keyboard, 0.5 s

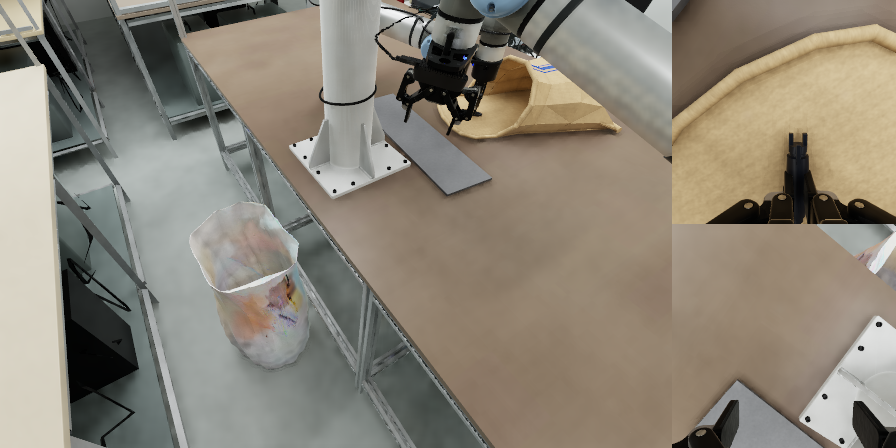R 185 408 625, -9 100 3, -91 -9 41, 88. L 445 608 1028, 0 100 0, 39 0 92, 11. Camera 634, -1 75 66, 100 2 0

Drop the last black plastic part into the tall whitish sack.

L> a1 r27 x11
